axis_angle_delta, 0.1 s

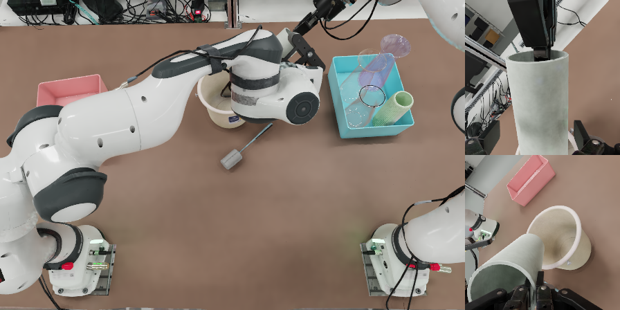R 573 -169 350, -28 69 -66, 77 -24 -59, 6. L 504 -114 347, 80 7 -59, -39 -69 -61, 86. Camera -62 -14 1057, 35 2 -94, 0 -100 -2

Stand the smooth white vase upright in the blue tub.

right position: 1.5 -3.2 0.8; rotation: -0.81 0.01 -0.59 4.8; gripper: 0.0
left position: -0.4 -0.2 0.9; rotation: -0.23 0.06 0.97 2.1
